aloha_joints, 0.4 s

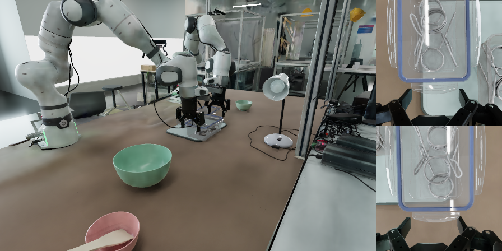R joints 23 29 12 -112 -3 144 -54, 511 -152 67, 0 9 -100, 100 1 0, 88. L joints -29 33 -11 -106 -3 144 56, 514 92 73, -1 -17 -99, -100 1 1, 87. Camera 1078 -961 465, -55 76 -36, 81 58 -1
[-0.513, 0.577, -0.184, -1.847, -0.058, 2.505, 0.976, 0.99, 0.402, 0.512, 0.217, -1.955, -0.049, 2.507, -0.943, 1.00]

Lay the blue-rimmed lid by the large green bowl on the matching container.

[-0.518, 0.585, -0.186, -1.827, -0.055, 2.497, 0.968, 1.00, 0.406, 0.525, 0.218, -1.935, -0.054, 2.507, -0.915, 1.00]
